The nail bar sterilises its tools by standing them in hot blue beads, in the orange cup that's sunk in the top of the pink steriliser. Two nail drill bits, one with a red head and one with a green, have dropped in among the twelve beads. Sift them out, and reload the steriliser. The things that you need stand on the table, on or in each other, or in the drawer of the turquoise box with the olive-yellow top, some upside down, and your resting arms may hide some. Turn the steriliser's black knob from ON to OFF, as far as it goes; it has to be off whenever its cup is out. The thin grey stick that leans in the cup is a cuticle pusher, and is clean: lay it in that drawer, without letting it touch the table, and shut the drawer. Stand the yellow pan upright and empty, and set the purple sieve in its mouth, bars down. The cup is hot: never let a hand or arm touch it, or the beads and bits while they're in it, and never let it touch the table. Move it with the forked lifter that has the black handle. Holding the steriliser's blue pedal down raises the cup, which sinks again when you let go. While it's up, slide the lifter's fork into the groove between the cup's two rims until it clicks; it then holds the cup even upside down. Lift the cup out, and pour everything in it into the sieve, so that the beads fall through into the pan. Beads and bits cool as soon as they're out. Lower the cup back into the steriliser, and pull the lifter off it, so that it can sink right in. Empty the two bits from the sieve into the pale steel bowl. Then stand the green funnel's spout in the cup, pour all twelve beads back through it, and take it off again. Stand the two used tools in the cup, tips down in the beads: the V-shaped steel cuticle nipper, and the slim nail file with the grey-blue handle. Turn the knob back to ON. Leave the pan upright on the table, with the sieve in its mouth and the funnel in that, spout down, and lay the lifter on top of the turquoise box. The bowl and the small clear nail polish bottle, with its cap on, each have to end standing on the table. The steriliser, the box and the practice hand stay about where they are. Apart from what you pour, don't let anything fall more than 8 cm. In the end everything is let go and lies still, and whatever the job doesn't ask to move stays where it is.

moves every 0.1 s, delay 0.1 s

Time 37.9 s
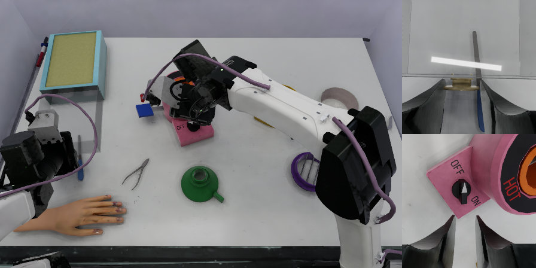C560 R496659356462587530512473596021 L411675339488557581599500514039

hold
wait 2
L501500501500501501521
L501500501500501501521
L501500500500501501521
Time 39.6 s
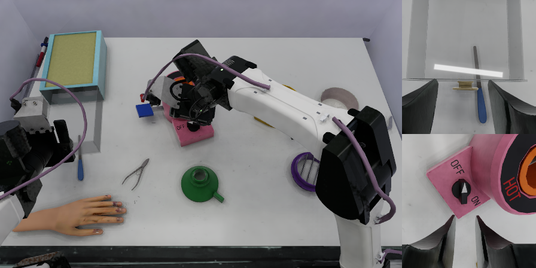C560 R496659356462587530512473596021 L410658341488552585599502513059

L499474522492499498500
L501492510492499498500
L501500503493499498500
L501502498495499498500
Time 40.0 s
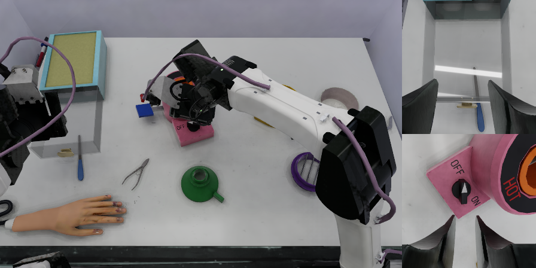C560 R496659356462587530512473596021 L410649348489554583599502512059

L500501499497499499500
L500498501
L499497502
L499497502
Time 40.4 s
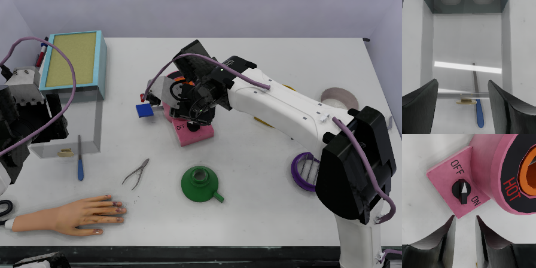C560 R496659356462587530512473596021 L410650347489556582599502512059

L499497502
hold
hold
hold
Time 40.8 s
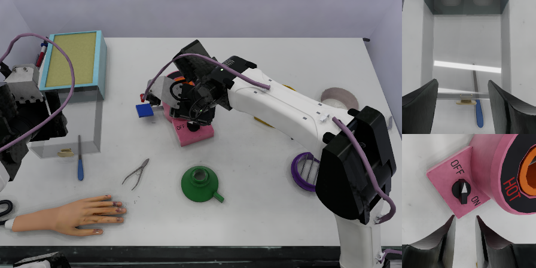C560 R496659356462587530512473596021 L410649348489557582599501513059

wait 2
R502498500501501502500 L502501500498502503500
R504495500502503504500 L503503499495504507500
R514492496502506506500 L510502501493509511500
R525486492501510508500 L515500503492513515500
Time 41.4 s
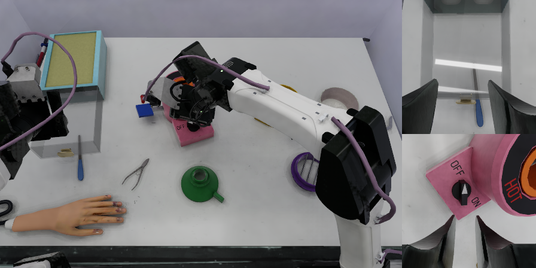C560 R496661356462588529512473596021 L410649348488558580599503512059

R534474489502513511500 L519499505491517517496
R539466492504515513500 L520498505491518519500
R531470497504513512500 L512500502493514515500
R530476495502513511500 L512501501493514516500
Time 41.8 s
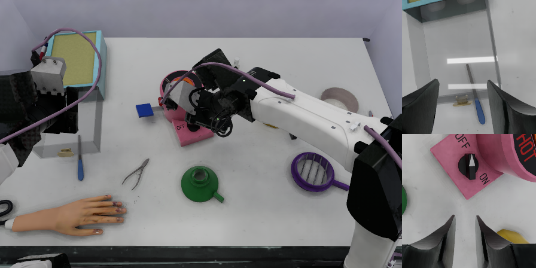C560 R507658351461586533523474594021 L418648351494562578599516495057

R530482492501513511500 L513501502493514517500
R527489490499511509500 L511500503494512514500
R531485489500512510500 L515499504494514515495
R531480489501513511500 L513499503493515516495
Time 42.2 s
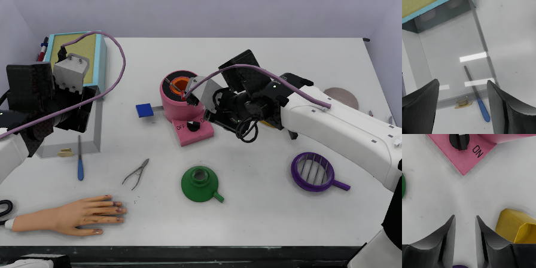C560 R516654349460583539534474590021 L424647353496566575594528481056

R526485489500510510500 L510500502494512514500
R529484489500512510500 L514500503494514515500
R531484488501513511500 L514500503494515517500
R526491488499511509500 L511500503495513515500
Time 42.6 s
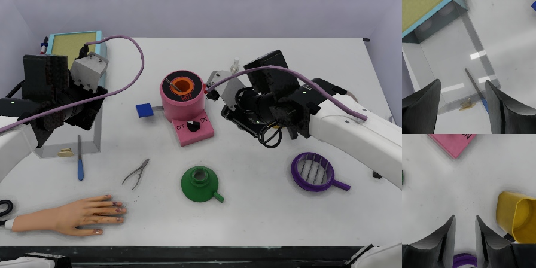C560 R525650346459580544545475586021 L428646355497569573587537468052

R530488487500513510500 L513499504495514516500
R531486488500514511500 L513499503494515517500
R526493487499511509500 L510499502495512515500
R530490486500513510500 L513499503495514516494
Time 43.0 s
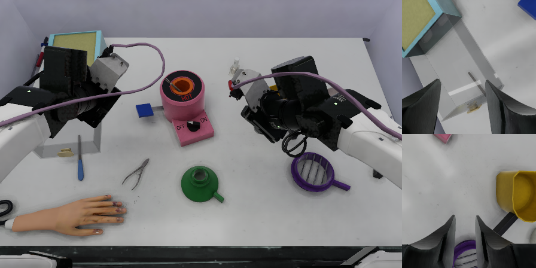C560 R535647342460577550557478579021 L434645357498571570576546455052

R531489485500514511500 L513500503494515517494
R526494486498512509500 L510500503495513515495
R530491486499514510500 L512499504495514516500
R531492484499515510500 L512499503494515518500
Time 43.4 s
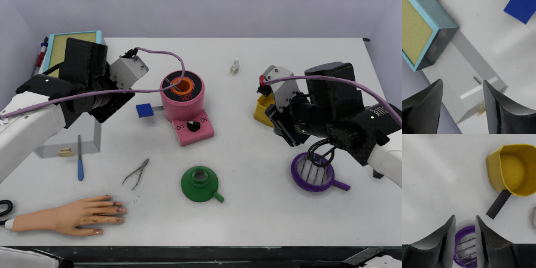C560 R544643340462572558568480570021 L440644360498574568563553444047

R526499483497512508500 L509499502495512515500
R531496482498515509500 L513499503495514516500
R531495482498516510500 L512500502494515518500
R525501482497513508500 L509500502495512515500
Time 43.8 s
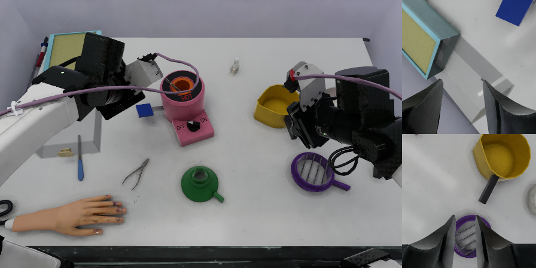C560 R552639338465568564577483561021 L444643361498575566550558436047

R530498482498516509500 L513500503495514516494
R530498481498517510500 L512500502495515518494
R525502484497514509500 L509499502496512516500
R530499484499516509500 L513499503496513516500
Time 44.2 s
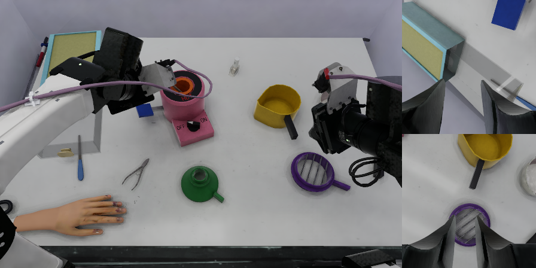C560 R563636333472564571588488545021 L451642364496577564531561427041

R530497484500516509500 L514499504495513516500
R523501485499513508500 L510499504496511513500
R528498484500517508500 L513499504495513515495
R528499483500518509500 L512500502495514519495
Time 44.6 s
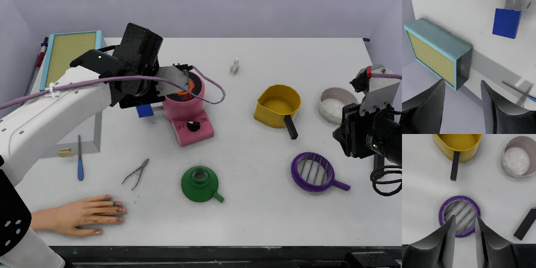C560 R573632331481560577595491531021 L456641366495578563518562424041

R523503486499514508500 L508500502495512516500
R520503488499513508500 L510501501494514519500
R512505490498509507500 L509501501493515521500
R506507492498505506500 L514498504493517524500
